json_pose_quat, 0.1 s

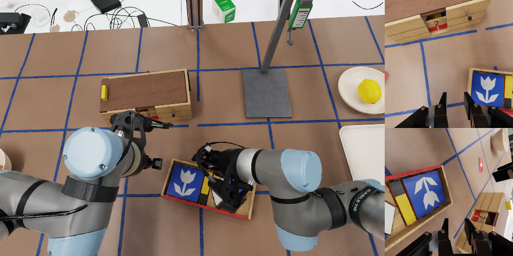R 382 -3 125, 29 64 -71, 43 57 70, 29. L 373 147 160, 24 -1 -97, -16 -99 -3, 30. Camera 177 -12 798, 42 4 -91, -2 -100 -5
{"right": {"position": [0.382, -0.003, 0.125], "rotation": [0.051, 0.267, 0.884, 0.380], "gripper": 0.029}, "left": {"position": [0.373, 0.147, 0.160], "rotation": [0.004, -0.990, 0.079, -0.119], "gripper": 0.030}}

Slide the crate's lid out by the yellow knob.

{"right": {"position": [0.394, 0.000, 0.130], "rotation": [0.048, 0.296, 0.883, 0.360], "gripper": 0.028}, "left": {"position": [0.393, 0.161, 0.163], "rotation": [0.005, -0.988, 0.070, -0.138]}}
